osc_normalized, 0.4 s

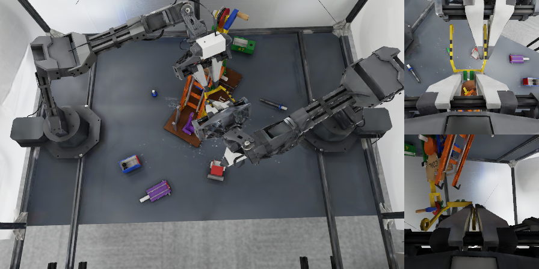R -20 -27 304, 76 42 -49, -44 89 8, 5. L 33 -33 293, -64 -28 -72, -46 89 6, 18. Camera -319 -13 968, 30 1 -95, -2 -100 -1

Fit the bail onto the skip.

[0.001, 0.001, 0.004, 0.000, -0.005, 0.001, 0.36, 0.003, -0.005, 0.001, 0.000, 0.000, 0.000, 1.00]
